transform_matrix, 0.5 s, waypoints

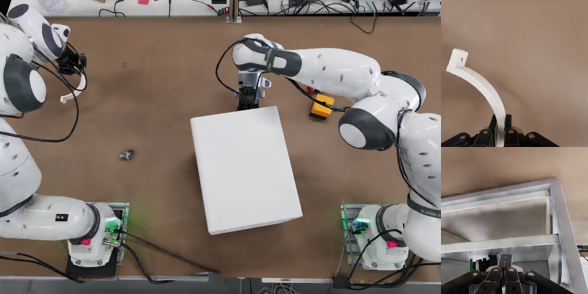R 322 -47 118, -86 4 -52, -6 -100 3, 1. L 624 662 79, 3 -4 -100, 53 -85 5, 8. Camera -43 38 1056, 32 2 -95, 0 -100 -2
right matrix: 0.514 -0.056 -0.856 0.322 -0.051 -0.998 0.035 -0.047 -0.856 0.026 -0.516 0.118; gripper: 0.001
left matrix: 0.850 0.526 0.030 0.624 0.526 -0.849 -0.035 0.662 0.007 0.046 -0.999 0.079; gripper: 0.008

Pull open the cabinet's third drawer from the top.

right matrix: 0.523 -0.070 -0.849 0.314 -0.033 -0.998 0.062 -0.048 -0.852 -0.004 -0.524 0.108; gripper: 0.000
left matrix: 0.836 0.548 0.003 0.604 0.548 -0.836 0.005 0.656 0.005 -0.003 -1.000 0.109; gripper: 0.000
